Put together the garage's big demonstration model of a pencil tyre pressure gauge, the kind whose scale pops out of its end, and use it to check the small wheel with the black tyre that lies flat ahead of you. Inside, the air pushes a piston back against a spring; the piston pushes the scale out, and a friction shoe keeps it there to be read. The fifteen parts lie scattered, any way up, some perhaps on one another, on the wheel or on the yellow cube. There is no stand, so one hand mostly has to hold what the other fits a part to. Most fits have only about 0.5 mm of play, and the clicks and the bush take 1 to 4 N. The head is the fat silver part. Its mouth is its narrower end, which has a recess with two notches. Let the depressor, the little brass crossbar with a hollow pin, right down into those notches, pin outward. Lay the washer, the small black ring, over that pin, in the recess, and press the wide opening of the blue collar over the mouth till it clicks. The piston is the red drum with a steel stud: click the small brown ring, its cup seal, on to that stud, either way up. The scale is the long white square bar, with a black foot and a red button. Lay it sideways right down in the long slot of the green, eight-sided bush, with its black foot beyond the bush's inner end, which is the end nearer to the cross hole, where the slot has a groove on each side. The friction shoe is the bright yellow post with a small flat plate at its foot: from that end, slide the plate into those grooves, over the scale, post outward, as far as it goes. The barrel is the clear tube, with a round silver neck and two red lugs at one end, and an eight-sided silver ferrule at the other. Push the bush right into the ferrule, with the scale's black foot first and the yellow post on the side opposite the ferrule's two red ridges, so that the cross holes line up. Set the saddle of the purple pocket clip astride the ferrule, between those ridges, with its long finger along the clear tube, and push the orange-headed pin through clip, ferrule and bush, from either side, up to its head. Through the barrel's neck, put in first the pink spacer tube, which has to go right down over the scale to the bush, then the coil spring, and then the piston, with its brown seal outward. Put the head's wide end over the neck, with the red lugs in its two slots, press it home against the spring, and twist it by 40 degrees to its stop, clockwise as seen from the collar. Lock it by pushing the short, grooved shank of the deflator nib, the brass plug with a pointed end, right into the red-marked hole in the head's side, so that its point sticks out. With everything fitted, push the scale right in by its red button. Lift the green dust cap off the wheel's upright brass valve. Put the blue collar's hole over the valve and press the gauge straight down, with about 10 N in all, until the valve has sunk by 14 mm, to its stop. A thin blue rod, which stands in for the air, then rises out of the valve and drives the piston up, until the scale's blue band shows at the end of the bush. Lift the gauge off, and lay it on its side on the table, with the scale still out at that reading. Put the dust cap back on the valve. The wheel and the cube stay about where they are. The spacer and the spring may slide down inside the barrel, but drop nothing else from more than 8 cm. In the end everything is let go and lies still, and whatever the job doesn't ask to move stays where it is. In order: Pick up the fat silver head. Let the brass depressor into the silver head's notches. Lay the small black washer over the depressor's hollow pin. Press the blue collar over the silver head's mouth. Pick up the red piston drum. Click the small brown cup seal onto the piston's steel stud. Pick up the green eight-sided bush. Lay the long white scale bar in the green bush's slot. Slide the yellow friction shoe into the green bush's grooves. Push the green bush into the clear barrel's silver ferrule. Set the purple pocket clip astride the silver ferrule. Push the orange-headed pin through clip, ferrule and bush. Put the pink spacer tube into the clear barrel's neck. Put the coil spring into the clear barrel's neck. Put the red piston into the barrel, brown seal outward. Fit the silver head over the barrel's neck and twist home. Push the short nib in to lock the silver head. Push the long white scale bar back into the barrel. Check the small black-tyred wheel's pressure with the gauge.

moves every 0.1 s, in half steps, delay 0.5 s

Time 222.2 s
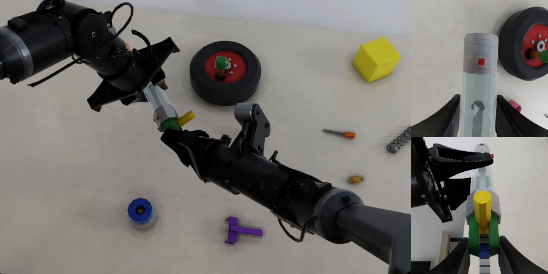C561 R488641329424528558539592506027 L481646355530591529581459542030

R523486476 L490500514
R525490476 L492500511
R522494474 L494498511
R519494477 L495498509
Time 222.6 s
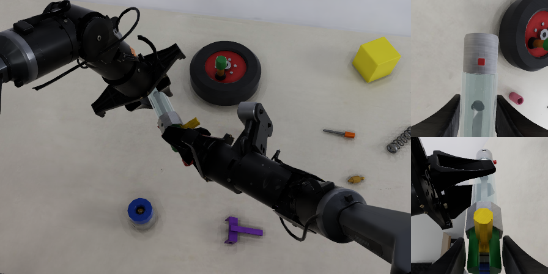C561 R489641329424529559538592505035 L483647352531592525582461542030

R517492477 L499500506
R513492480
R511494480
R511494480
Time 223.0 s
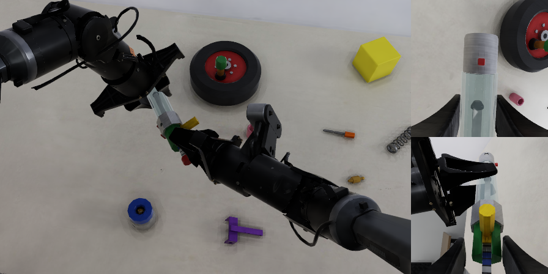C561 R493639327424528559539592506035 L482647352531592526582461542030

R511494480
R510494482
R504494487
R499496490
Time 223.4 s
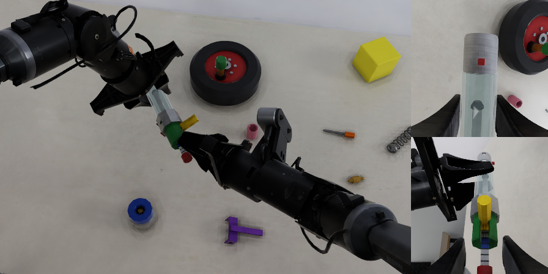C561 R496638325425529559539592505035 L482647353531591527581460542030

R497496490
R497498490
R497498490
R497498492
